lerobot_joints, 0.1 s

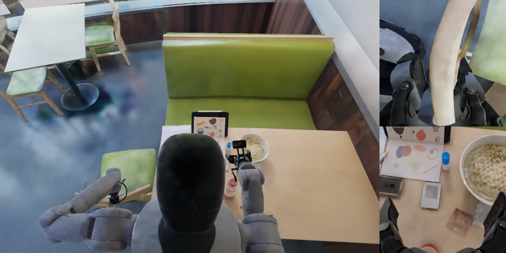R joints -89 -80 94 -126 -77 -4 63, 458 -249 211, 81 11 -58, 14 -99 0, 121. L joints 73 -26 -44 -95 -124 40 68, 235 459 -4, -16 25 -96, 94 34 -7, 40. Camera -103 -23 1275, 57 4 -82, 5 -100 -1
{"right_j1.pos": -89.2, "right_j2.pos": -79.7, "right_j3.pos": 93.7, "right_j4.pos": -125.6, "right_j5.pos": -77.2, "right_j6.pos": -3.9, "right_j7.pos": 63.0, "right_grip.pos": 100, "left_j1.pos": 73.4, "left_j2.pos": -26.4, "left_j3.pos": -44.5, "left_j4.pos": -94.7, "left_j5.pos": -123.8, "left_j6.pos": 40.2, "left_j7.pos": 67.7, "left_grip.pos": 33}

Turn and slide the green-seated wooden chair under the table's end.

{"right_j1.pos": -89.2, "right_j2.pos": -79.7, "right_j3.pos": 93.7, "right_j4.pos": -125.6, "right_j5.pos": -77.2, "right_j6.pos": -3.9, "right_j7.pos": 63.0, "right_grip.pos": 100, "left_j1.pos": 73.5, "left_j2.pos": -27.3, "left_j3.pos": -44.1, "left_j4.pos": -93.3, "left_j5.pos": -122.3, "left_j6.pos": 40.3, "left_j7.pos": 66.5, "left_grip.pos": 33}
